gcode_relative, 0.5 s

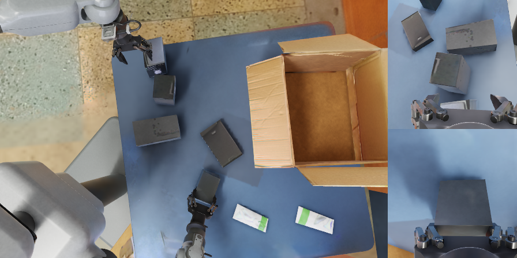R 308 -341 64, 66 26 -71, -30 95 7, 72. L 516 128 282, -10 -37 -92, -69 69 -20, 89. Camera 386 -208 1438, 6 4 -100, 63 -78 1

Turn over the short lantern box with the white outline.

T1 G91 G1 X-0.8 Y0.5 Z10.0 A1.1 B1.6 C-1.0 S31.1
T2 G91 G1 X0.0 Y0.0 Z0.0 A0.0 B0.0 C0.0 S88.9
